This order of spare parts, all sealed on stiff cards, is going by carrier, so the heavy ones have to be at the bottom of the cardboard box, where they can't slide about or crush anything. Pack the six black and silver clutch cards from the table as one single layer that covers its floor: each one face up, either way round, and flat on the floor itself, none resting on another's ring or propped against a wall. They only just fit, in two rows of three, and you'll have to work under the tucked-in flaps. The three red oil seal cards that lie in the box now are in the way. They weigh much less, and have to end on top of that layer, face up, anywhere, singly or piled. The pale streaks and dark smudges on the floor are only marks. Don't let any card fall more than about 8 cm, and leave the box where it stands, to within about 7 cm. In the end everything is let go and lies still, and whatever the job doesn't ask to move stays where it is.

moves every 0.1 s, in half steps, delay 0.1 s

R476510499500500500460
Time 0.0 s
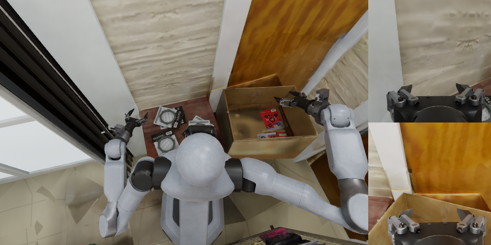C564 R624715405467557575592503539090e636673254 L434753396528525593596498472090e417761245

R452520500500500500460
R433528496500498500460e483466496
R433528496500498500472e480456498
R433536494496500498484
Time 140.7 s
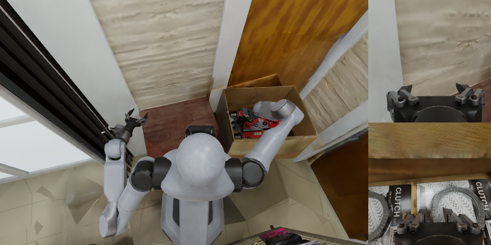C564 R577840412449586497499503600037e618699360 L434753396528525593596498472090e417761245

R502476498
R502456498
R502424500
R504408498
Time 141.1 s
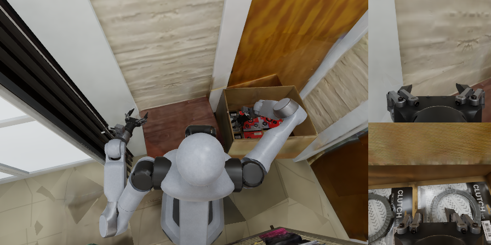C564 R577834411450586497499503600042e620694358 L434753396528525593596498472090e417761245

R514398496
R521396493500500496500
R531398492501500490500e511414456
R533398492500500486500
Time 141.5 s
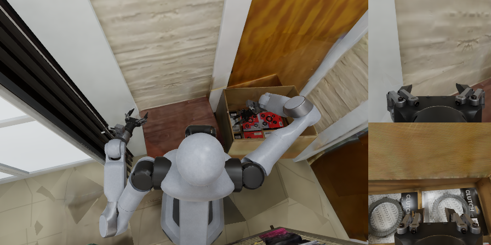C564 R580814411452588497499503600042e624679350 L434753396528525593596498472090e417761245

R541400489500500484500
R541400489500500482500
R541402489500500482500
R539400489502500482500
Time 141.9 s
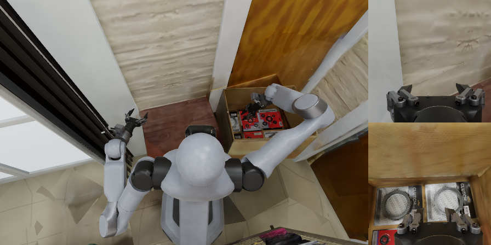C564 R589795409463593497500503600042e624663341 L434753396528525593596498472090e417761245

R541400491502500480500
R541400491500500480500e475432457
R539406491500500484500
R539410491500500486500
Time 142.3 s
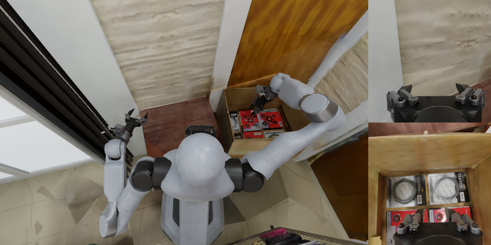C564 R597775407475597497500503600042e621651332 L434753396528525593596498472090e417761245

R533428492501500490500
R528440497501500492500
R518468498
R506488503
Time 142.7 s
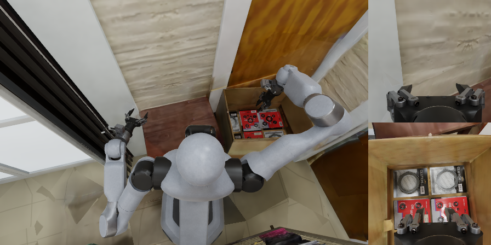C564 R603762406481598497500503600042e619644326 L434753396528525593596498472090e417761245

hold
hold
hold
hold
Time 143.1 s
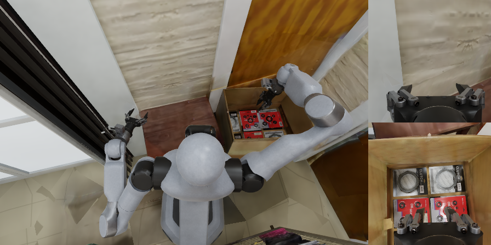C564 R603761406482598497500503600042e619644325 L434753396528525593596498472090e417761245

hold
hold
hold
hold
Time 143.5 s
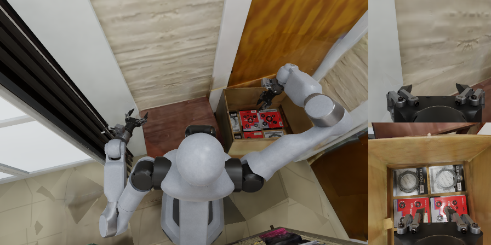C564 R603762406482598497500503600042e618644325 L434753396528525593596498472090e417761245

hold
hold
hold
hold
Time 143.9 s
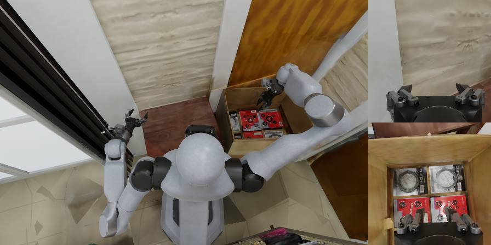C564 R604762406482598497500503600042e618644325 L434753396528525593596498472090e417761245

done
